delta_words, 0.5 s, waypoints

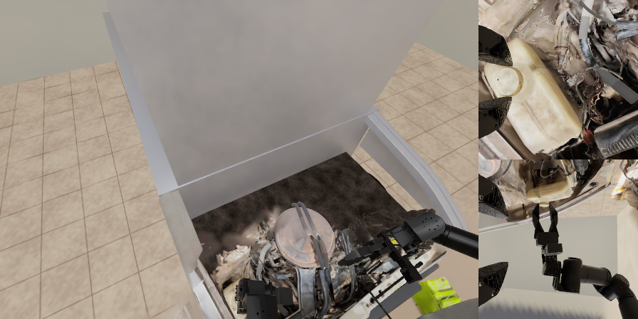R 358 845 219, -96 0 -30, 0 -100 0, 60. L 3 985 126, -16 99 5, -6 4 -100, 41. Camera 1758, 0 78 62, 100 0 0

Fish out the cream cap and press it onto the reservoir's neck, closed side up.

R right 0 tipaway 0 open 1 L right 3 down 11 near 3 tipaway 0 close 16
